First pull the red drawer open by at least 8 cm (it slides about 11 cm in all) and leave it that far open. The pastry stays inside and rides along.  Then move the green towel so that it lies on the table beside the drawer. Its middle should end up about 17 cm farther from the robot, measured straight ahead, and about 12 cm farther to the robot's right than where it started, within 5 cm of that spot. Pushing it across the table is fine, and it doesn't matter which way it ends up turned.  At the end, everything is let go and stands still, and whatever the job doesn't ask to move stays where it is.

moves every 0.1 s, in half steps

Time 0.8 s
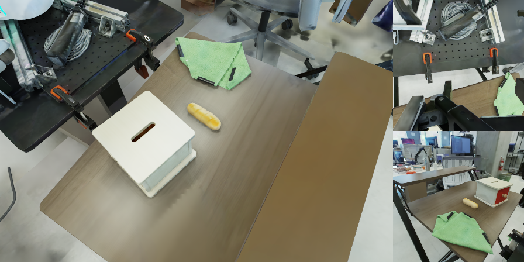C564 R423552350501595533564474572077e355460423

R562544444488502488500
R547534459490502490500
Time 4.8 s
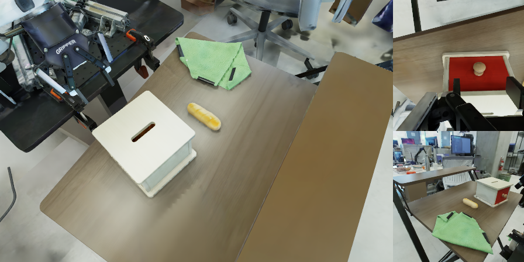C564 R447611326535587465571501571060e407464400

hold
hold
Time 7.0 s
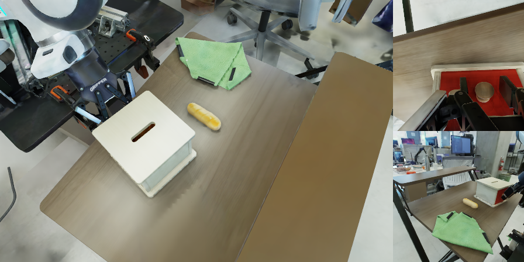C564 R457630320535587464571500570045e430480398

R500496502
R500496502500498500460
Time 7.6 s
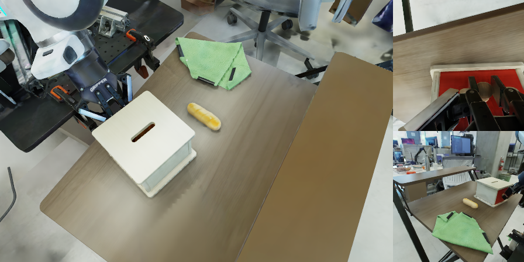C564 R457630320535587465571500571024e430480398

R500496502500500500477
R500496502500500500477
R500496502
R500496502
R500496502
R500496502
R492496510
R483496520
R467496535
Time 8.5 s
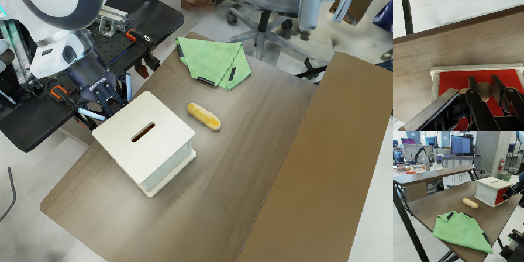C564 R455630321535587466571500570024e430479398

R453496549
R442496558
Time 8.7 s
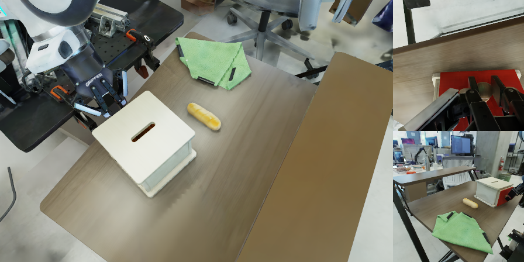C564 R453630324534588466571500570024e429478399

R442496558e483476538
R453496547496498498490e487482536
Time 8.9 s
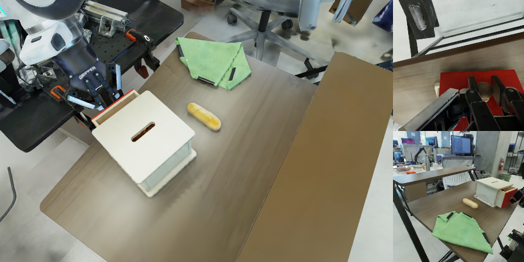C564 R448630329533588466571500570024e427476401

R461496537494498496490
R469496529494498496490
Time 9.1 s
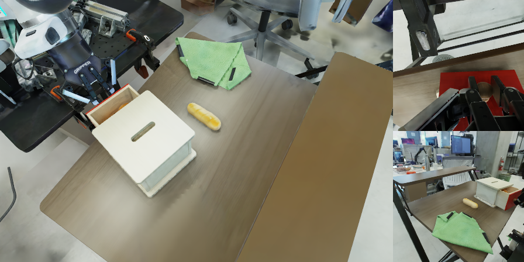C564 R445630332533588466572500570024e427475403

R473496523494496496490
R479496517494496496490
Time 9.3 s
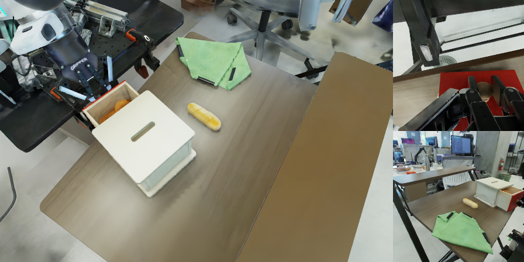C564 R443630335533588467572500570024e426474404

R486496512494496496490e499496520
R488496508494498496490e501498522
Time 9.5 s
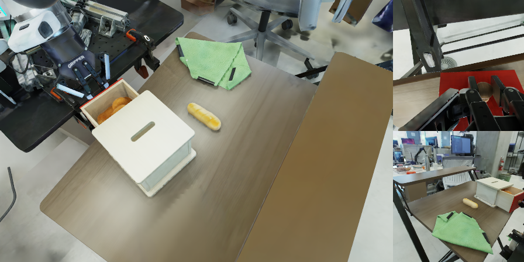C564 R441630335533588467571500570024e425474405

R490496508494498496490
R492496506494498496490
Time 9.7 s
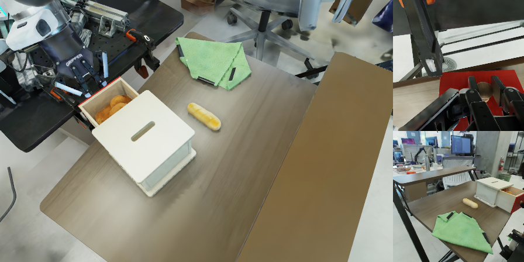C564 R440630337533588467571500570024e425474406

R492496506494498496490
R496496504494498496490
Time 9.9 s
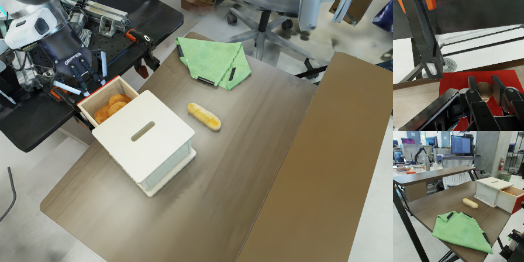C564 R439630337533589467571500570024e425474407

R498496500492498494490e505502520
R502496496492498494490e507504518
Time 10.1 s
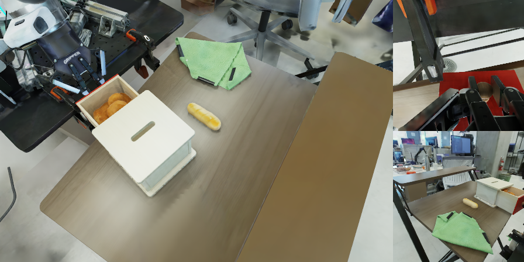C564 R439630338533588467571500570024e425473407

R504496494492498494490
R506496488492498496490
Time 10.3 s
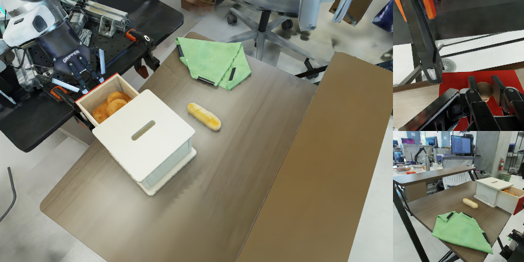C564 R438630339534588467571499570024e425473408

R508496486492500496490
R506498484492500496490
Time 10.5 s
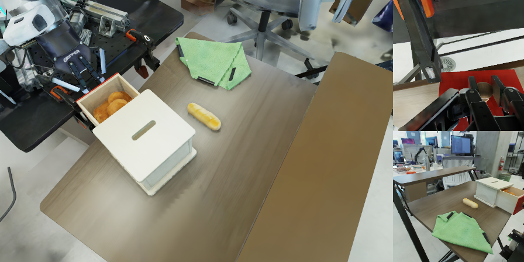C564 R439629339535587466571499570024e425473409

R504498486
R500500488
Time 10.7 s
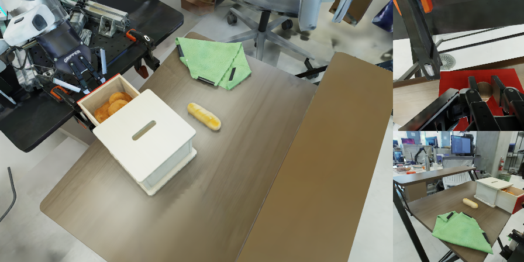C564 R440629338536586465571499570024e425474409

R498502492
R496502494
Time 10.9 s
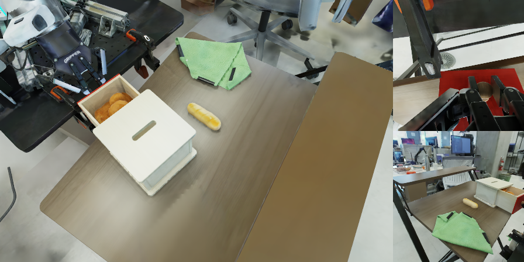C564 R440629338536586465571499571024e426474409

R496502496
R496500496
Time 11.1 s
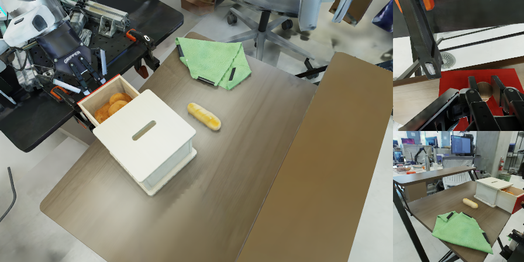C564 R440629338536586464571500571024e426474409

R496500496
R496500498
R496500498500500502521
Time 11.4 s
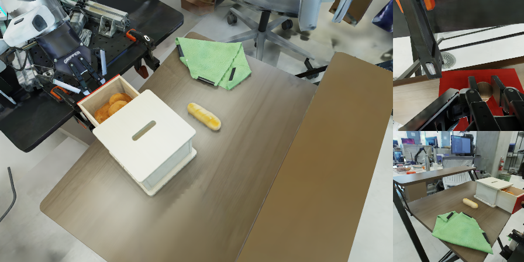C564 R440629338536586464571500571024e426474409

R496500498502500502521
R498500498502500502521
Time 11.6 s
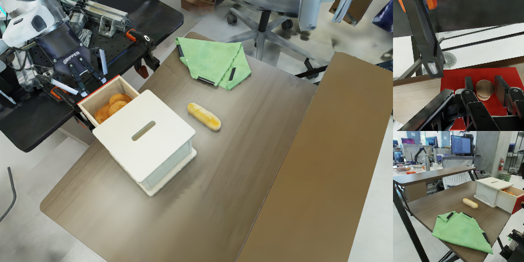C564 R440629337536586464571500571037e426474409

R498500502502500502512
R500502504
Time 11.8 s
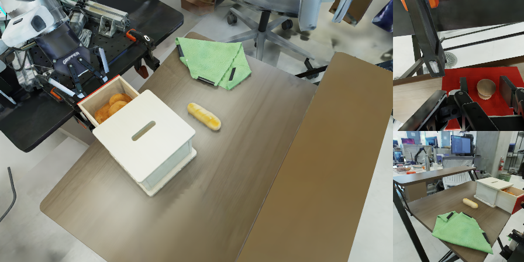C564 R439629337536586464571500570044e426474409

R500502504
R502502506
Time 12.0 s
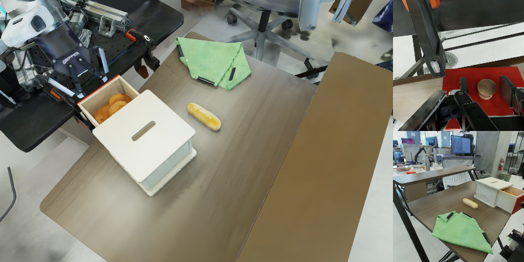C564 R439629337535586464571501570044e426474409

R502502506
R502502506
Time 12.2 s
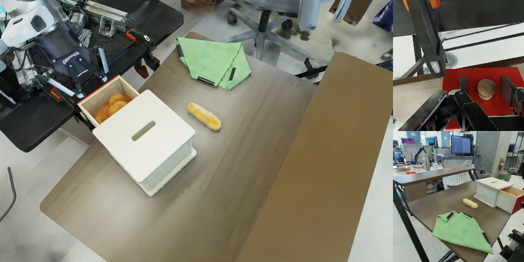C564 R439629337535586464571501571044e426474409

R502502504
hold
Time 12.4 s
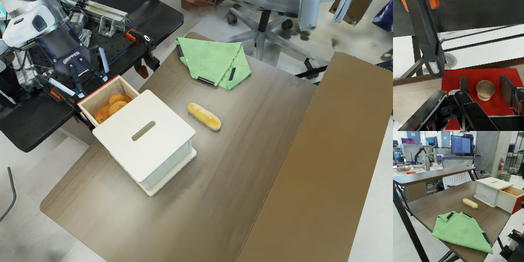C564 R439629337535587464570501571044e426474409

hold
R486488516
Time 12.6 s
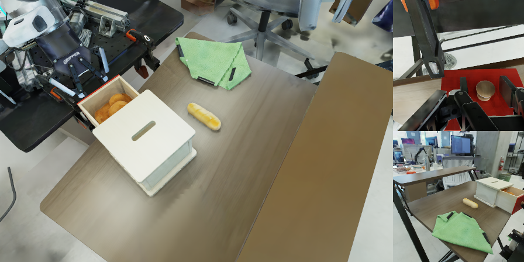C564 R439629337535587464570501571044e426474409

R471474531
R492464554
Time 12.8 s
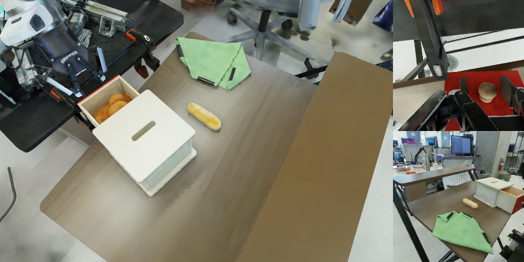C564 R437629338533587464571502570044e425473410

R520456573502498498500
R532462569e445462538
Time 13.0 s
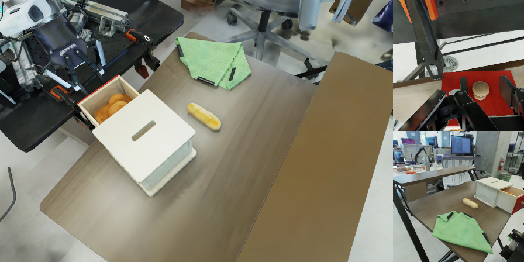C564 R438626342533588465571502570044e421471411

R552468570504496500500e463476545
R560476564506498502500
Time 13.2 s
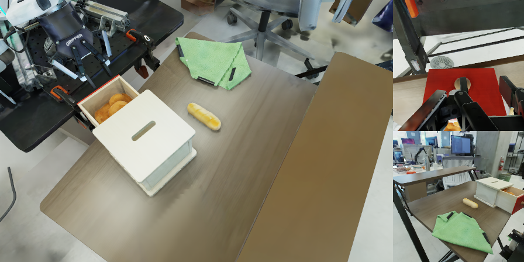C564 R442624346533588467570501572044e419469414

R572482562506500504500
R584484556508500504506
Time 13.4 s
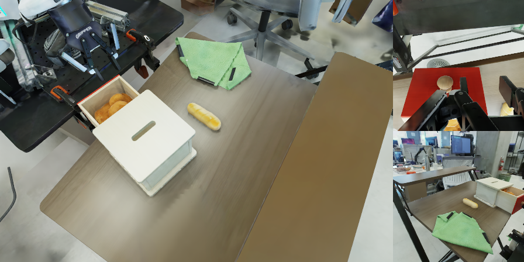C564 R447623351532589468569501572045e418469416

R590488555508502506506e513510536
R591490551508502506500e517512528
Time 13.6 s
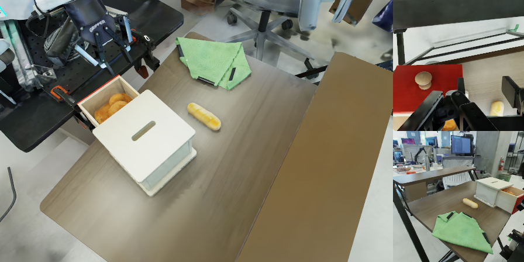C564 R455622356530591471569500572051e419469418

R591492547508500506500
R589498545506500508500
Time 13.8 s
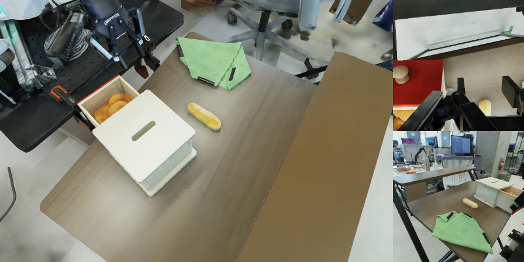C564 R461621359529592473569500573051e419469419

R587504538506500508500
R585508532506500508500
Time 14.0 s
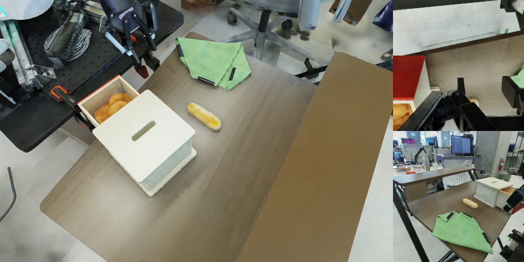C564 R470620363527593475568500573051e421470417

R585512528508502510500
R585516528508502510500
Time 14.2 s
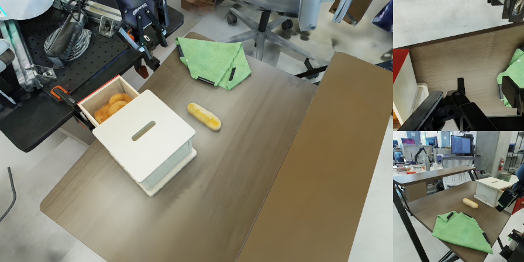C564 R474619365526594476567500574051e422471413

R587520528508502510506
R589528531510502510506
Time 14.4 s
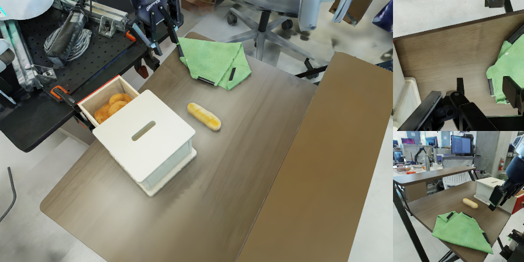C564 R483617366524594477568501573057e424473406

R587536534512502510505
R587548536512500512500
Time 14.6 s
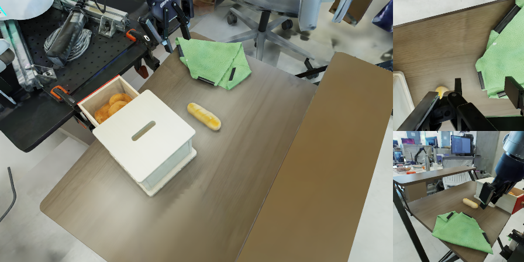C564 R489617367523595478568500573057e426475401

R587556542514498514500
R585560548514498516500e576600428
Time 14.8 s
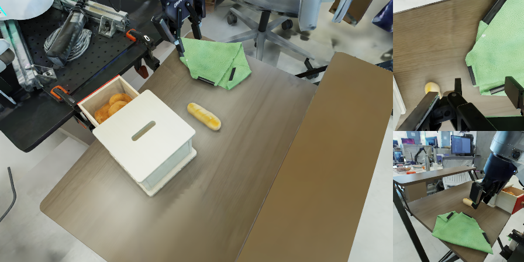C564 R495618368522595479568501573057e429480396

R561558544514498514500
R553560542514498512500
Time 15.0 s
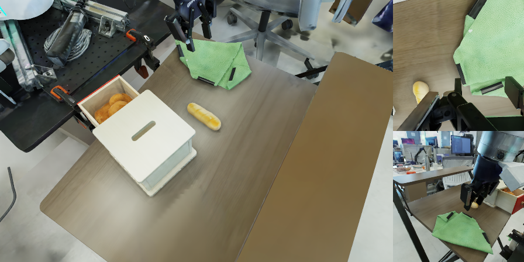C564 R502620370519596481568501573057e433485392

R547562535512496510500
R545558535512496510500
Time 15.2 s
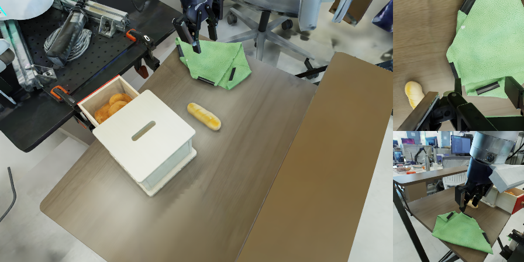C564 R505621370518597482568501573057e435488390

R539554537512496510500
R529550539510496510500
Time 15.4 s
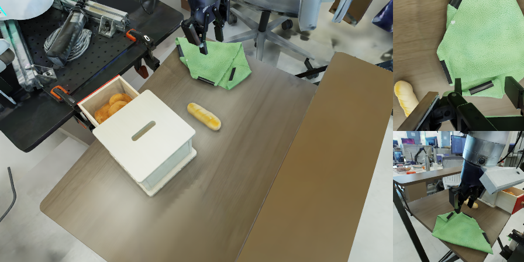C564 R508623371518597484568499573057e438492389

R517548534508496512500
R509548530506496512500
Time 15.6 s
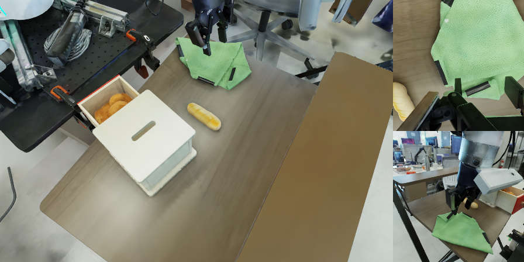C564 R510624372517597486568498573057e440494389

R507546530504496510500
R505546530504494510500
